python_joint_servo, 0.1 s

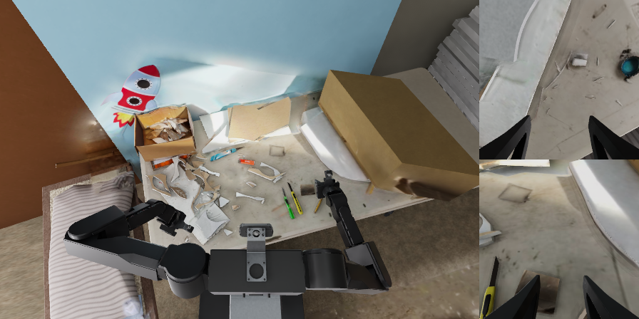R joints -2 41 11 -102 -40 -3 39, 449 -321 108, 79 18 -58, 22 -98 0, 41. L joints 67 -74 -102 115 20 -55 -32, 231 335 87, -2 -8 -100, -91 41 -1, 55. Camera -110 25 1355, 47 3 -88, 2 -100 -2
right.servo_j([-0.028, 0.711, 0.185, -1.780, -0.702, -0.061, 0.689])
right.gripper.move(0.041)
left.servo_j([1.178, -1.292, -1.774, 2.012, 0.347, -0.964, -0.552])
left.gripper.move(0.055)

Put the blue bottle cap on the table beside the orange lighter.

right.gripper.move(0.042)
left.servo_j([1.127, -1.368, -1.804, 2.098, 0.297, -0.917, -0.532])
left.gripper.move(0.056)
